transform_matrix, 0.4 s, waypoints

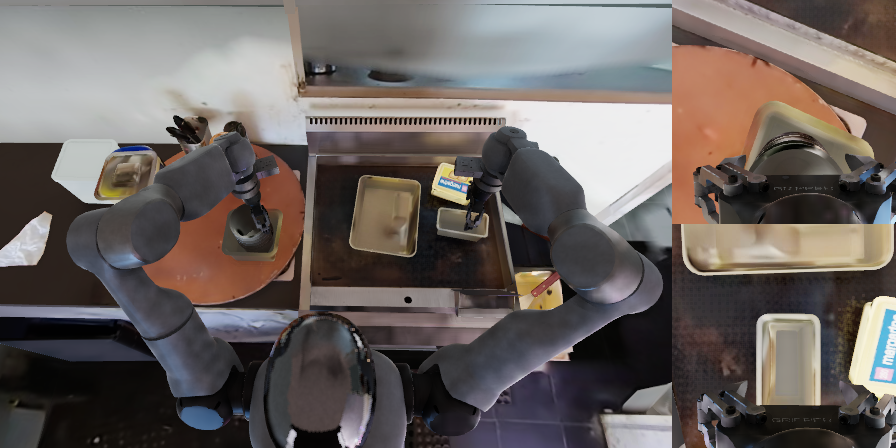R 470 -364 201, 0 1 -100, 98 -17 0, 94. L 458 207 183, -1 -6 -100, -92 -38 3, 102. Camera -24 -28 1182, 43 3 -90, 2 -100 -2
right matrix: 0.173 0.985 0.001 0.470 0.985 -0.173 0.006 -0.364 0.007 0.000 -1.000 0.201; gripper: 0.094
left matrix: 0.384 -0.923 -0.015 0.458 -0.922 -0.382 -0.055 0.207 0.045 0.035 -0.998 0.183; gripper: 0.102

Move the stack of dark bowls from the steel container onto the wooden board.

right matrix: 0.173 0.985 0.001 0.470 0.985 -0.173 0.008 -0.364 0.008 0.000 -1.000 0.201; gripper: 0.093
left matrix: 0.382 -0.924 -0.017 0.457 -0.923 -0.381 -0.059 0.210 0.048 0.039 -0.998 0.169
